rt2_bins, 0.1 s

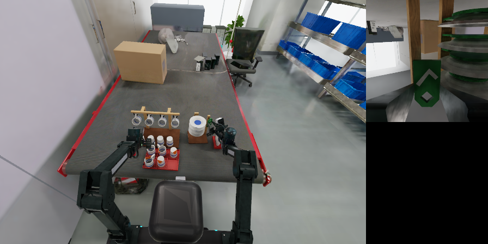R 640 -169 194, 84 55 -2, -55 84 1, 37. L 454 266 178, 68 1 -73, -2 100 -1, 58. Camera -72 11 930, 69 1 -72, 6 -100 3

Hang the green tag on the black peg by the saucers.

0 130 128 128 128 128 128 179 128 128 128 128 128 128 84
